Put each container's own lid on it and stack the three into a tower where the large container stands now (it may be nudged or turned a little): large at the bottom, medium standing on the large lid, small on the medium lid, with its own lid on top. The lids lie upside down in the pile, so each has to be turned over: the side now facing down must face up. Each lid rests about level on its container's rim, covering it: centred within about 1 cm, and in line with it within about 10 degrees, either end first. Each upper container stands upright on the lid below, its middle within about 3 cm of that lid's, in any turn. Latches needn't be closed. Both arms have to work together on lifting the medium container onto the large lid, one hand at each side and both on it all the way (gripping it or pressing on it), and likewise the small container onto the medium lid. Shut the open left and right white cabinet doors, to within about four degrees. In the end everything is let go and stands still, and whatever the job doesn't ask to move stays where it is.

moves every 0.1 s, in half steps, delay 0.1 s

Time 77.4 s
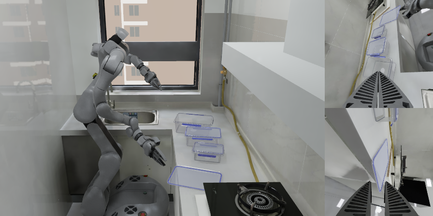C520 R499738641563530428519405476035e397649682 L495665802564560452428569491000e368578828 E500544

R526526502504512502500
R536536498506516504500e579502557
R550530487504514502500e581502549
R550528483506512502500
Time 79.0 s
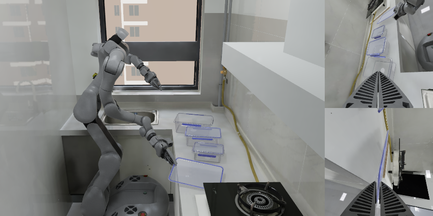C520 R516731629556529422513404474008e408650686 L495665802564560452428569491000e368578828 E500544

R487412566528482472494
R489414588540476467495
R491416606549472461495e371434460
R492420616555472457495e385430458
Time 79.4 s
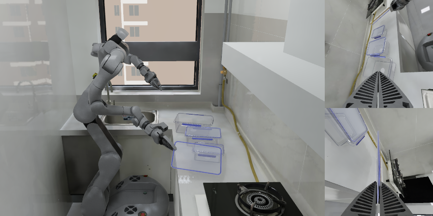C520 R516712645572531437497412453005e387644679 L495665802564560452428569491000e368578828 E500544

R490420624557470457495
R492416624557468457495
R494414624557468455495
R496414624557468455495
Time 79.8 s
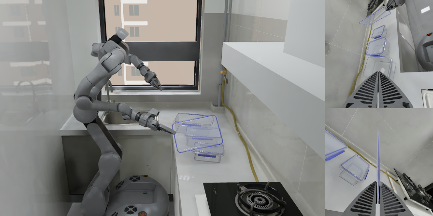C520 R517696670591524467487441421005e370633669 L495665802564560452428569491000e368578828 E500544

R498420624557470457495e494498464
R500424624559472459495e514516484
R504444626562476469495
R510458624564478475495
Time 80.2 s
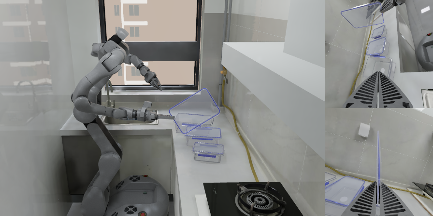C520 R517680696600505492493482402005e369633663 L495665802564560452428569491000e368578828 E500544

R516480624566480485495
R520496626568482493495
R524518628572484505495e555536559
R526536628574484513495e555530563
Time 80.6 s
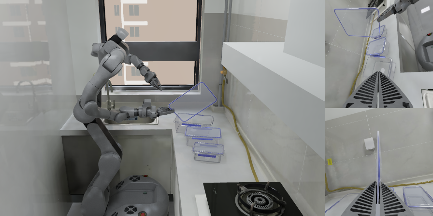C520 R518679723600499507507530405005e379641667 L495665802564560452428569491000e368578828 E500544

R526546630574486519495
R526550632574486521495
R528548632574484521495
R530548632572484521495
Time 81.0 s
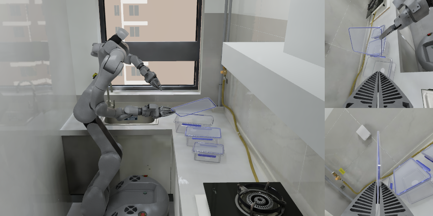C520 R521690750598508519506576435005e389646679 L495665802564560452428569491000e368578828 E500544

R528548634572484521495
R526546638574484521495e561492579
R520540628566484519495e559488573
R519528606554486517495
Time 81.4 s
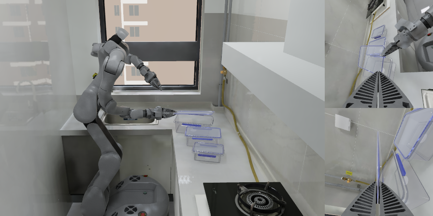C520 R524701774594510533497598480005e401646691 L495665802564560452428569491000e368578828 E500544

R513516570534490510495
R509508548522494506495
R506504524510496502495
R504498512
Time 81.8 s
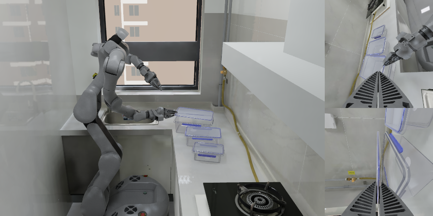C520 R526705786591508541490599502005e409645699 L495665802564560452428569491000e368578828 E500544

R502496506
R502498504
R502498504
R502498504
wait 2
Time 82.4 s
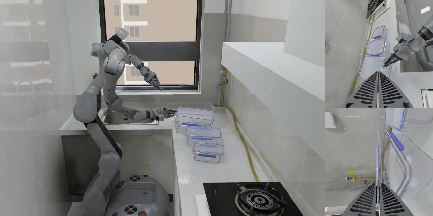C520 R527705786591508541490600502005e409644699 L495665802564560452428569491000e368578828 E500544

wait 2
R498502500
R496504500500502502495
R494510498500502504495
R490516494500504506495
R490526492500504506508
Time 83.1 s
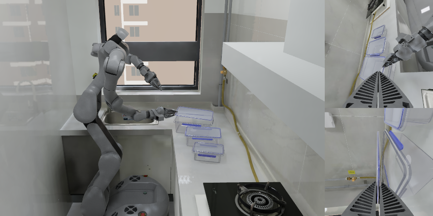C520 R526705787591509541489599502005e410644700 L495665802564560452428569491000e368578828 E500544

R492532492e518502502
R498522496498502502514e520506498
R508508494496500498507
R508504492500502510510
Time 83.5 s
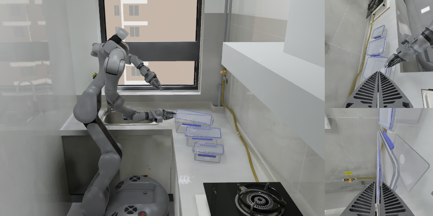C520 R525710787591511540487599502014e410645699 L495665802564560452428569491000e368578828 E500544

R504504494504502522505
R500500494510500536512
R498502492511500544509e465520444
R494496496511500542508
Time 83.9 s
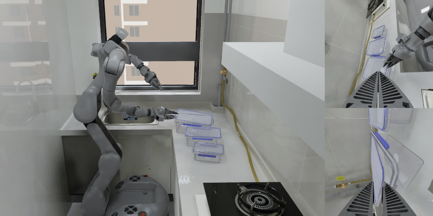C520 R527710787587527541467594507024e406647693 L495665802564560452428569491000e368578828 E500544

R496500492507502538500
R482500494504502522500
R472502496502502510500
R460506501
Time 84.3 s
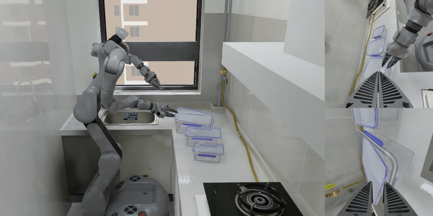C520 R525709787580542543449585511029e403648688 L495665802564560452428569491000e368578828 E500544

R458502503
R460482497496500498500 L504502496
R464462492494500496500 L510504492502500498500
R487466458476496484494 L524514480504500496500
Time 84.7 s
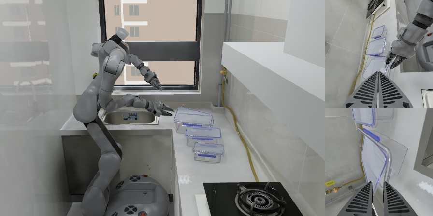C520 R517706789580542543449585510029e399648686 L495665802564560452428569491000e368579828 E500544

R509474426458490471494 L536518470506500492500
R542490389441486455492 L553522461506500488500
R562496367431482445500 L563526453508500486500
R570504357425480441492 L571528449508500486500
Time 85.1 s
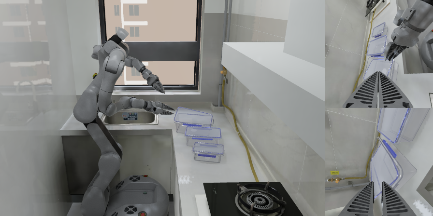C520 R520700774586535538472593478020e399651674 L502671795567559455432573494000e370585830 E500544

R570504359425478441495 L575526447508500484500
R568506361423478443494e544508389 L577526447510502484500
R570504359423478441500e541498395 L577524449510502484500
R562512367423476445495 L577524449510500484500
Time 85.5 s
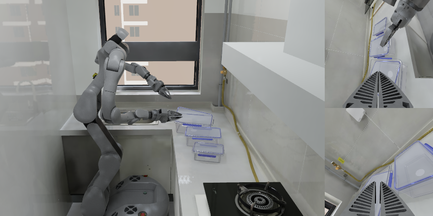C520 R534700747591516538516571431010e409655651 L515679784572556458438579500000e377596833 E500544

R566512367421476449500 L577524449510500484500
R572512373419474457496 L579524449510500484500
R574516377416474465500 L579524453510500486500
R578516387412476475500e555446395 L581524457510500490500
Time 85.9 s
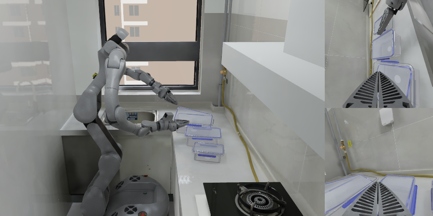C520 R547703721586511550549508413000e422649628 L530688771576552461446584506000e391610835 E500544

R579520393410478483500e551440407 L583522457510500492500
R569528413410480495500 L583524457510500496500e584570491
R547516445442490499500 L556506481506498498500e550544491
R553508447442490499500 L560504481506498498500
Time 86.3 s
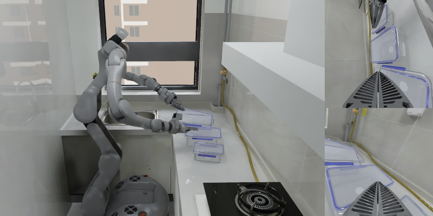C520 R559709705581532549558463427000e431640614 L541694763577553463447584511000e404621835 E500544

R534510464456492501500 L534512482
R553506453444492501500 L552508477506498502500
R534510468458494503500 L534512484
R561504449442492503500 L556506477506498502500
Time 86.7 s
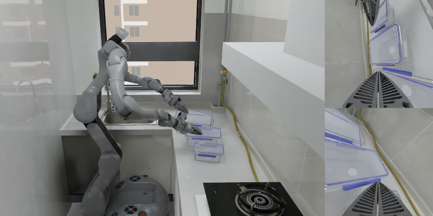C520 R566713696577550539563442448000e441636611 L547697758575556465445582513000e414628832 E500544

R563520445424488507500 L563528463508500506500
R587502435418488503500e615500552 L581524455508500506500
R579488455436490499500e599496549 L587520457510498506500
R562490469454494499500 L587518453510498506500
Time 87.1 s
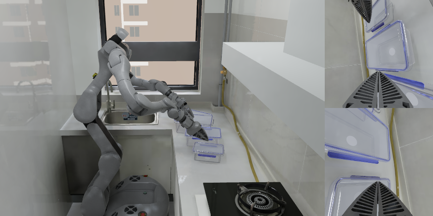C520 R575719683571569515570430489000e457636616 L557705749571563468440578519000e428636826 E500544

R542488485474498500500 L585516453508498504500
R532484492488500498500 L581518453506498506500
R516490498 L567518459506498506500
R506496500 L558512465506500504500
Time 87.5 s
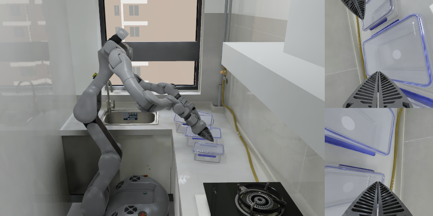C520 R581718680571571504571429502000e467634621 L570712740568568472436573523000e445643816 E500544

R504498502 L540506477
L526502486
L510502492
L504500496
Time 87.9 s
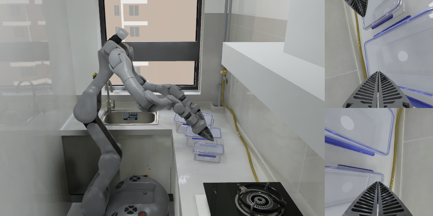C520 R582718680571571504571429502000e467634622 L577713736566570474434571524000e453644810 E500544

hold
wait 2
R500504500 L500504500
R500508500 L498508500
R498520502 L494520502
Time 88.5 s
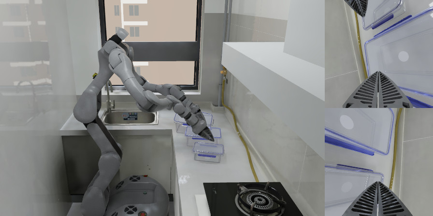C520 R582718679571570503570429502000e467635622 L578714735567570474435572524000e454644810 E500544

R496532506 L490530502
R492536504 L486534498
R488536502 L486532494
R482528496 L486526486
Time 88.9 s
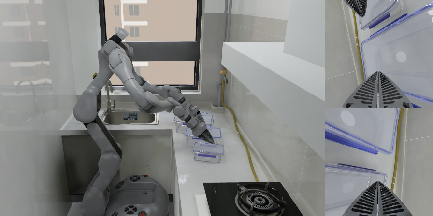C520 R582723679571570503570429503000e466636623 L576718735567569474435572525000e453645809 E500544

R476520492 L486520478
R472516484 L488514478
R470514480 L490512480
R464510472 L492508482
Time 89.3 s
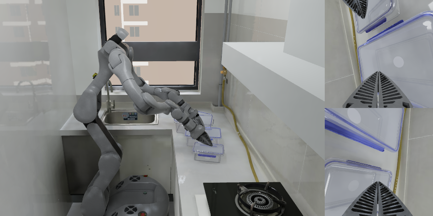C520 R578726676571570503570428503000e462637621 L574721731567570473435572525000e452646807 E500544

R458508467 L490506482
R455508463 L488506484
R453506463 L488506484
R453506461 L488506484
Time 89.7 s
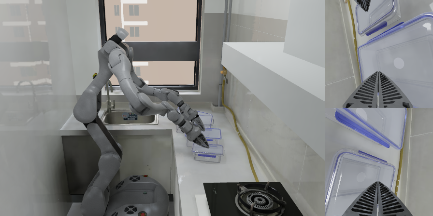C520 R572726670572570503570428503000e457635615 L574721727567569474436572525000e452647804 E500544

R455506461 L486506482
R455508463e454486469 L486506482
R453506463e454486471 L486506482
R446512465 L488506482
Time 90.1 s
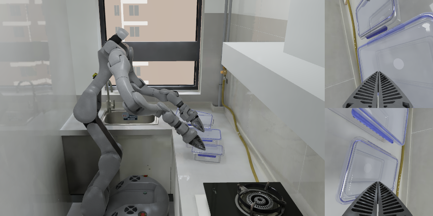C520 R564725662572570503570428502000e449631609 L573721724567569474436572525000e453648802 E500544

R451508463 L488506482
R453506463 L488506484
R453506461 L488506486
R453506463 L488506486
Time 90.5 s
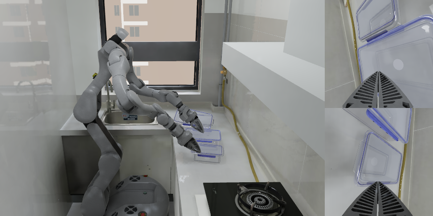C520 R556726654572570503570428503000e442626603 L571721720567569473435572525000e453649800 E500544

R453506463 L490506484
R453506463 L490506484
R453506463 L490506484
R456504465 L490506486
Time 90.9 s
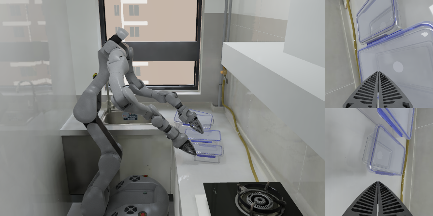C520 R548726647571570503570428503000e436620598 L570721717567569473435572525000e453650798 E500544

R458504467 L490506488
R472500482 L492504494
R484498494 L494500498
R494468502e488480492 L494472506
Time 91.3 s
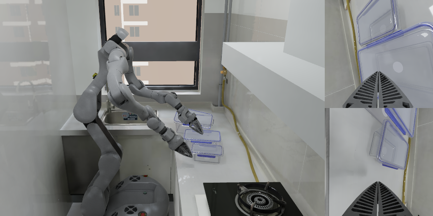C520 R542726641571570503570429503000e433614595 L569721714567569473435572525000e452650797 E500544

R496440502e488464486 L494442510500498500500
R482464504 L485440554500490496500
R488482504502500502500 L471458590500484496500
R512492524508504500500 L454480621500482498500
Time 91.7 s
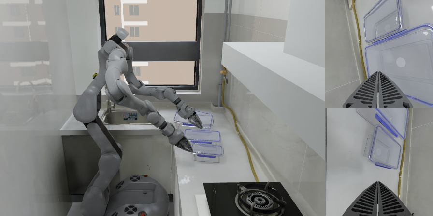C520 R542717642571570504570428502000e432612594 L567710723570568477436574521000e447649803 E500544

R525498542512506500500 L446488635500480496500
R547500571518510498500 L440494639498480496500
R563498587522512498500 L438496637498480498500
R573498605528514498500 L438496637500480498500
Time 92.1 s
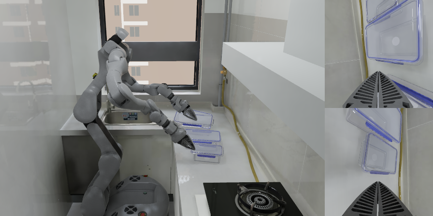C520 R550717654572569507569429490000e435620599 L559705751576564487437577512000e430645815 E500544

R579496613530516496500e531600574 L438494635500480496500
R573498607528514496500e527592578 L436496635498480496500
R555508599526512498500 L434498635498480498500
R539506570518508500500 L434500629500482498500
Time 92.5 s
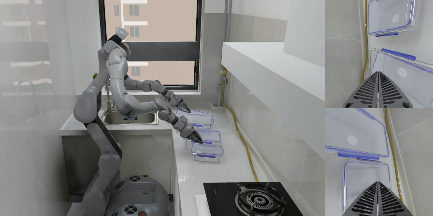C520 R564718673574566512566431471000e441636610 L550701779580560498440580502000e413636825 E500544

R531496546512506498500 L436498623500482498500e406446519
R516496522506504500500 L445502601498484500500e420458507
R506498508 L451506579496488500500
R504498500 L467504552498492500500
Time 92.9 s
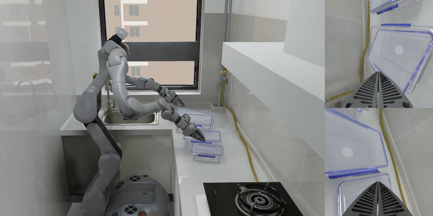C520 R568717679575565513565432466000e444641616 L542699802582557507443582495000e399627829 E500544

L476506530
L488502512
L494502502
hold
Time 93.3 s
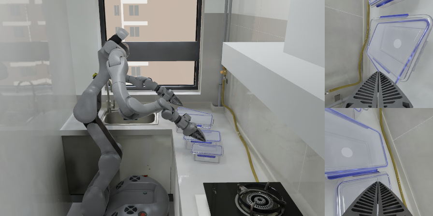C520 R568717679575565513565432466000e444641617 L539699806581558508443582494000e395624829 E500544

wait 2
R502504500494498500500 L498504498
R504510500488498502500 L500508498
R512518496472496504500 L498524500
R520522494460494503500 L498536502
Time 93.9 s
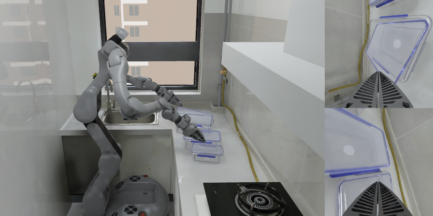C520 R567721679573568510567432471000e447641618 L538701806581558508443582494000e394624829 E500544

R530514490460496501500 L498540504
R534510488464496502500 L498540504
R526504484480498500500 L498538506
R518500480494500498500 L498536508
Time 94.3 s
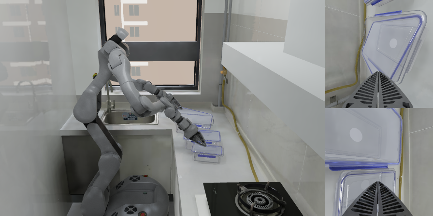C520 R571726676571570494570429493000e459642625 L538709807581558508443582494000e395626828 E500544

R504508476 L496532508
R500514476 L496528508
R496512466e474502484 L494528506
R495510458e470500478 L496522504
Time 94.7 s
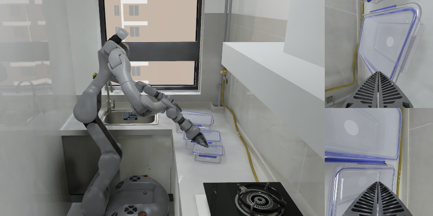C520 R572726672572570494569428492000e459641624 L537713808581557508443582494000e395627827 E500544

R489514452 L500518500
R493510452 L500514498
R493510450 L502510498
R491510452 L502508498
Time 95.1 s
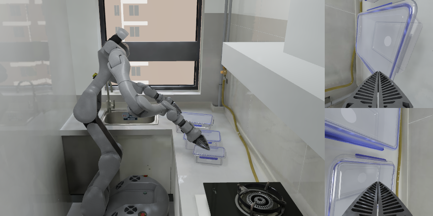C520 R573726662572569493569428493000e455639619 L537717808581558508443582494000e396628827 E500544

R490510468 L504506492
R490510482 L506504486
R490482496 L508504486
R490454502 L506504488
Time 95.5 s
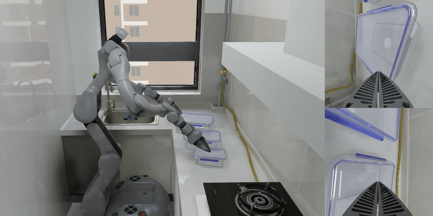C520 R572726658571570494569428493000e453637616 L538717806582557508443582494000e397629826 E500544

R494446528512502498500 L504504490
R493454554522504494500e474514504 L504504492
R477486586534506494500e454538523 L502492496
R462512614542506497500 L500480500
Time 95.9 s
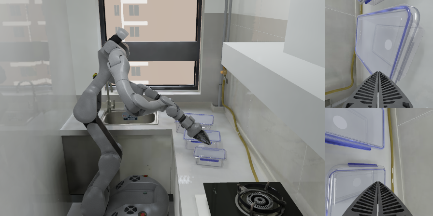C520 R573715664574568499567427483000e451637615 L539717804582557508443582494000e398631825 E500544

R463522604536504498500 L500454498
R471516580526502498500 L500440492498500502500
R481510544514500500500 L515446452494506508500
R488508520506500500500 L527462414490512516500
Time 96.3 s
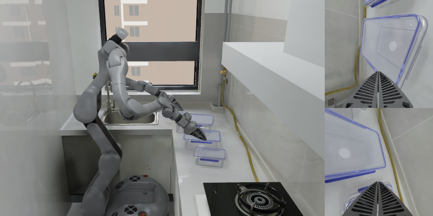C520 R569716681575565511564431466000e444644621 L540708801581559506441581493000e399630827 E500544

R496504508 L546464387486516516500
R496504506 L556464375484516516500
R498502504 L566472379484516516500
R498502502 L576476387484516514500
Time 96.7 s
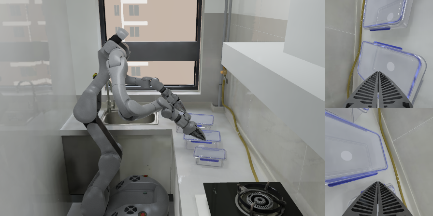C520 R568717682575565512564432464000e443645621 L545705778571570491430571493000e413634827 E500544

R498502502 L581494401486514512500
L585506405488514512500
L589522417488512510500
L593530427490510508500
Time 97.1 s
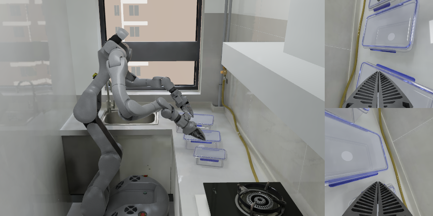C520 R568717683575565512564432464000e443645621 L561708755561576475421561494000e437641820 E500544

L581536445492506508500
L573530457494504504500
L550522473496504502500
L530514480
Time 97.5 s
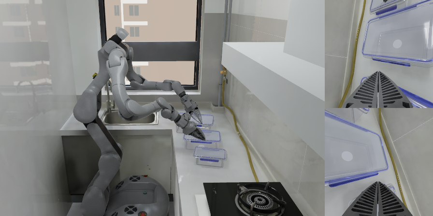C520 R568717683575565512564432464000e442645621 L572715746557577470419558495000e450643814 E500544

L514506490
L506500496
hold
hold
